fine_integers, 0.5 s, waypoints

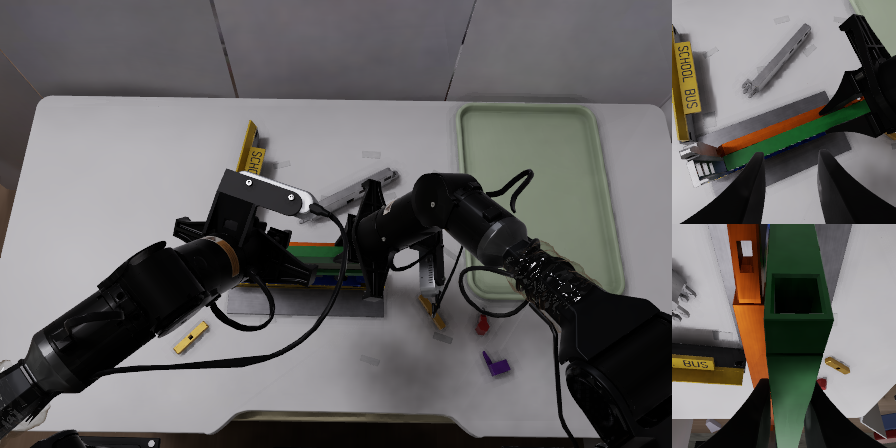R 296 -14 157, 0 50 -87, -100 0 0, 16. L 269 76 292, 51 -31 -80, -37 -92 12, 27. Camera 32 2 929, 37 0 -93, 2 -100 1
29625,-1412,15709,-19312,19219,5113,1598,26889,7586,29159,27424,-4821,8593,2686

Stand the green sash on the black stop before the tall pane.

29676,-908,15723,-19248,19249,5054,0,26876,7570,29137,27430,-4824,8584,2624
